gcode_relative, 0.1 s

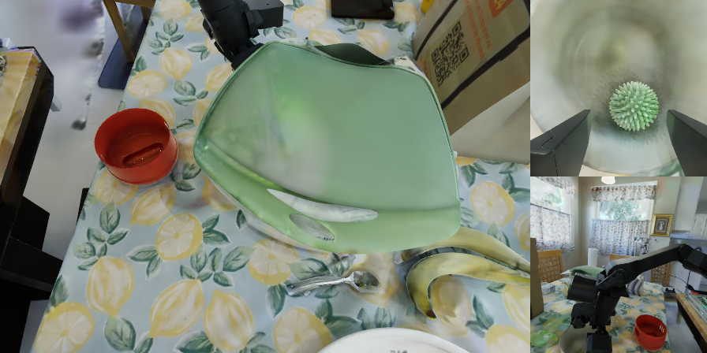R 532 172 78, 30 -13 -95, 34 -91 23, 49. Camera 519 -253 532, 4 45 -89, 100 -8 1

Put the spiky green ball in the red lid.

G91 G1 X2.4 Y-2.8 Z-6.4 A0.7 B0.3 C-0.2 S48.3
